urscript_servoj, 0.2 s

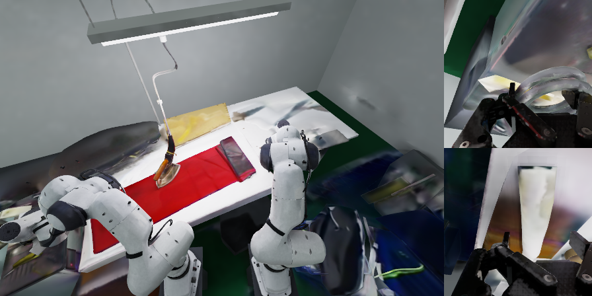R joints -4 47 -17 -98 -10 163 45, 706 -488 57, 26 -33 -91, 78 62 0, 86. L joints 48 51 31 -92 -74 154 65, 197 977 83, 25 44 -86, -87 50 1, 70. Camera -108 -2 1089, 63 -1 -78, -5 -100 -3
servoj([-0.0653, 0.8162, -0.3040, -1.7095, -0.1684, 2.8422, 0.7787]) # right
rq_move(4) # right
servoj([0.8392, 0.8902, 0.5466, -1.6074, -1.2854, 2.6831, 1.1319]) # left
rq_move(51) # left

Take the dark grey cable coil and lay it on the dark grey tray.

servoj([-0.0566, 0.8564, -0.3097, -1.7211, -0.1672, 2.8916, 0.7959]) # right
rq_move(33) # right
servoj([0.8660, 0.9527, 0.5105, -1.5679, -1.3388, 2.7110, 1.1768]) # left
rq_move(166) # left
